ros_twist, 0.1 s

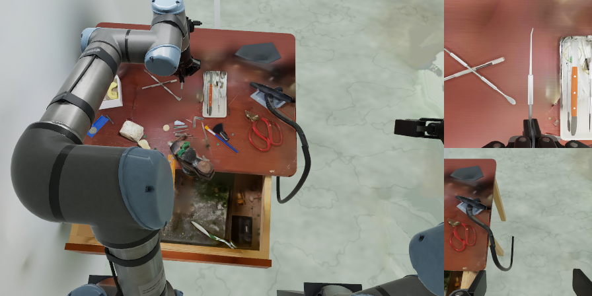R 368 -371 425, 49 0 -87, -1 -100 -1, 88. L 665 153 123, 0 0 -100, -1 -100 0, 5. Camera 74 8 1012, 37 1 -93, 3 -100 0

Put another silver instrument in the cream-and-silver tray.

right_twist: {linear: {x: 0.000, y: 0.000, z: 0.000}, angular: {x: 0.00, y: 0.00, z: 0.00}}
right_gripper: {position: 0.088}
left_twist: {linear: {x: 0.000, y: 0.005, z: -0.006}, angular: {x: -0.01, y: -0.03, z: -0.01}}
left_gripper: {position: 0.000}
